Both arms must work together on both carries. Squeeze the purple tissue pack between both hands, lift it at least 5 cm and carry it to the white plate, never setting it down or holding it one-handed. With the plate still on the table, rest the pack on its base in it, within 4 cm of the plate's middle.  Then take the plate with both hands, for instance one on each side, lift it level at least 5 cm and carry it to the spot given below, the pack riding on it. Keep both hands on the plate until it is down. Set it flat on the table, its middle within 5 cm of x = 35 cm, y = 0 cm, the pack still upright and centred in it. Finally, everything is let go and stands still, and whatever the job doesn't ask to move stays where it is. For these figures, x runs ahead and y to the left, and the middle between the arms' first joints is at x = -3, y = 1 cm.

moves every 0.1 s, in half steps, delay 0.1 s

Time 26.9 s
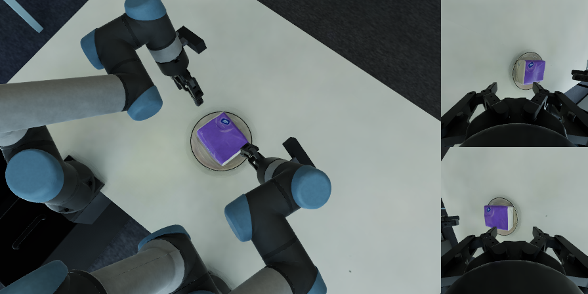C576 R525730295473591532558542430085 L484731343527591467558458431085

hold
hold
hold
hold
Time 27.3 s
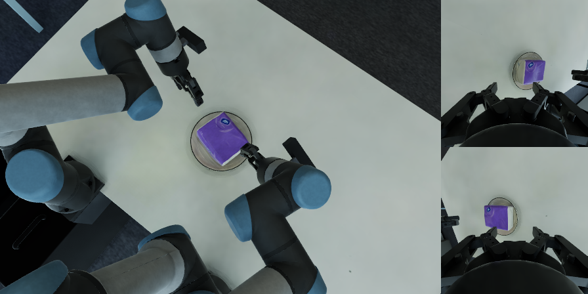C576 R525730295473591532558542430085 L484731343527591467558458431085

done
